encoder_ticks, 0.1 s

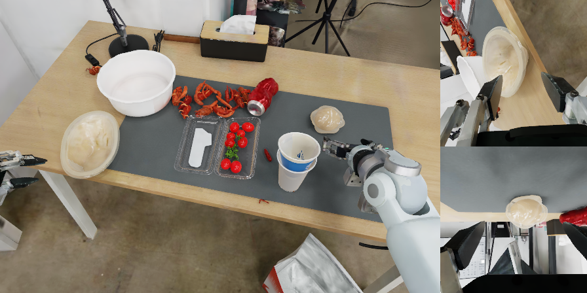R joints -96 -51 71 80 -37 34 -18, 725 -260 71, 83 13 -54, -14 99 3, 98. L joints 46 25 -41 -80 -41 -34 80, 448 447 121, 62 -37 -69, -55 42 -72, 51. Camera 146 -35 749, 58 11 -81, 19 -98 0
958,1473,2855,2958,1622,2432,1847,98,2569,2333,1579,1139,1583,1664,2956,51

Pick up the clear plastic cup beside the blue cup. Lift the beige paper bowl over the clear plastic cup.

921,1402,2860,2871,1652,2461,1848,99,2569,2333,1579,1139,1583,1664,2956,50
